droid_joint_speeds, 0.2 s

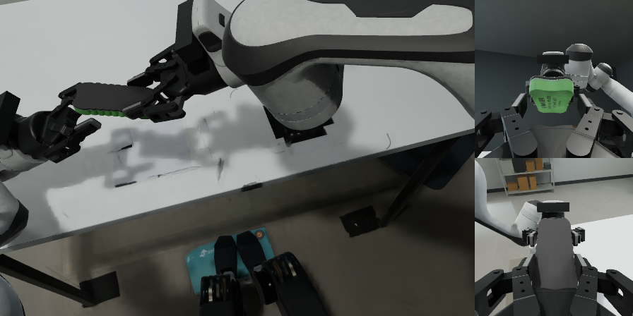R joints -39 44 75 -109 28 158 -129, 626 145 300, 17 87 -46, 98 -20 -3, 48. L joints 24 59 -7 -76 -91 52 77, 639 215 280, -14 -84 52, -98 19 3, 65. Camera 209 86 769, 50 -12 -86, -24 -97 0

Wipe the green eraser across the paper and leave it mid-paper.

[0.16, 0.07, -0.18, 0.16, -0.17, -0.11, 0.07, 0.89, 0.05, 0.05, 0.01, 0.10, 0.00, -0.03, -0.08, 0.00]
